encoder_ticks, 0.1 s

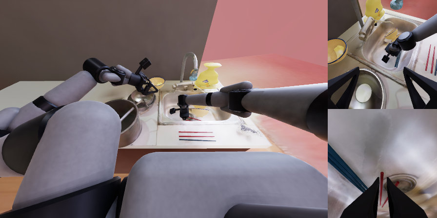R joints -57 9 -83 -58 6 52 -51, 525 -109 -131, -3 -18 -98, 99 -16 0, 15. L joints -15 69 3 -139 58 47 -36, 501 120 184, 38 -72 -57, -88 -47 0, 89. Torso joints 628. Base. Camera 63 60 459, 69 0 -72, 0 -100 0
1394,2146,1107,1391,2113,2638,1468,15,1874,2830,2084,470,2703,2586,1638,89,628,0,0,2048

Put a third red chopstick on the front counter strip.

1399,2139,1107,1402,2108,2634,1469,10,1874,2830,2084,470,2703,2586,1638,89,628,0,0,2048
